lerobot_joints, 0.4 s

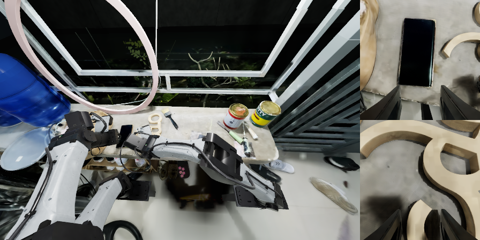R joints 74 143 116 -35 28 41, 238 234 23, 56 26 -78, 43 -90 1, 43. L joints 29 52 39 -48 9 14, 212 387 121, 50 10 -86, 21 -98 1, 45. Camera -25 34 619, 57 5 -82, 5 -100 -3
{"right_j1.pos": 73.8, "right_j2.pos": 142.6, "right_j3.pos": 115.6, "right_j4.pos": -35.1, "right_j5.pos": 27.9, "right_j6.pos": 40.8, "right_grip.pos": 44, "left_j1.pos": 28.7, "left_j2.pos": 52.1, "left_j3.pos": 39.3, "left_j4.pos": -47.8, "left_j5.pos": 8.9, "left_j6.pos": 14.0, "left_grip.pos": 46}

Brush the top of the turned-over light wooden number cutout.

{"right_j1.pos": 73.4, "right_j2.pos": 140.3, "right_j3.pos": 119.7, "right_j4.pos": -41.9, "right_j5.pos": 27.1, "right_j6.pos": 39.8, "right_grip.pos": 46, "left_j1.pos": 28.7, "left_j2.pos": 52.1, "left_j3.pos": 39.3, "left_j4.pos": -47.8, "left_j5.pos": 8.9, "left_j6.pos": 14.0, "left_grip.pos": 47}
